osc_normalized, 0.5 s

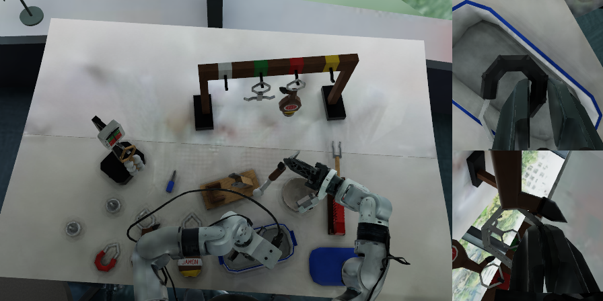R 415 -109 216, 51 84 -18, -31 38 87, 5. L 214 -47 70, -23 -35 -91, -83 55 0, 14. Camera 73 27 1132, 37 1 -93, 6 -100 1

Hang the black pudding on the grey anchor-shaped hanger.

[0.000, 0.000, 0.000, 0.000, 0.000, 0.000, 1.00, -0.001, 0.001, 0.008, 0.000, -0.002, 0.005, 1.00]
